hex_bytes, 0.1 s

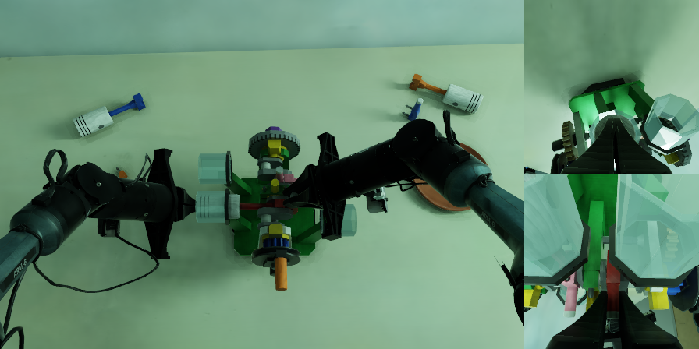R 42 702 304, -72 70 1, -1 0 -100, 10. L -123 732 301, 50 83 26, 1 -30 95, 0. Camera 855, -1 90 44, 100 1 0

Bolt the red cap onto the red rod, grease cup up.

7DF8088137F87FA7FEFFF800800800800800800FFF
